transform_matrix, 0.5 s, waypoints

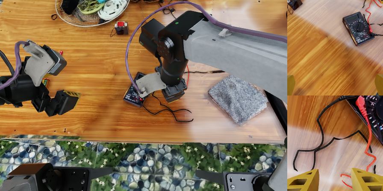R 270 -32 89, -9 6 -99, 92 40 -6, 32. L 251 241 195, 50 -47 -73, -72 -69 -5, 93. Camera 62 14 572, 38 5 -93, 3 -100 -4
right matrix: -0.391 0.916 -0.091 0.270 0.916 0.397 0.057 -0.032 0.088 -0.061 -0.994 0.089; gripper: 0.032
left matrix: 0.483 -0.721 0.497 0.251 -0.548 -0.692 -0.471 0.241 0.683 -0.045 -0.729 0.195; gripper: 0.093

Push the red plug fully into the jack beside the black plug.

right matrix: -0.235 0.971 -0.045 0.271 0.957 0.240 0.162 -0.050 0.168 -0.005 -0.986 0.121; gripper: 0.038
left matrix: 0.470 -0.731 0.495 0.251 -0.556 -0.681 -0.477 0.241 0.686 -0.051 -0.726 0.195
